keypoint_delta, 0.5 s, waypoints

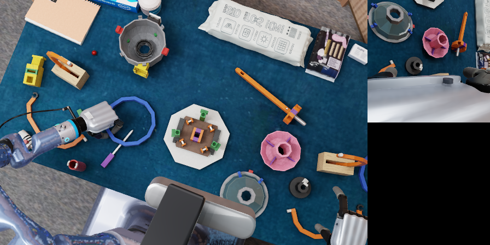R 374 1129 -39, -34 76 54, 29 -46 84, 99, tips -22 47 137, -29 165 135, -29 84 76, -47 87 73, -63 88 64. L -232 1341 189, 25 83 -50, 82 10 57, 10, tips 31 91 130, 36 121 128, 36 85 76, 53 87 71, 71 91 66. Camera 1363, 0 99 17, 100 0 0

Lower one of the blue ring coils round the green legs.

R500500500499502496501498504t500500500 L503482499491500494507502505
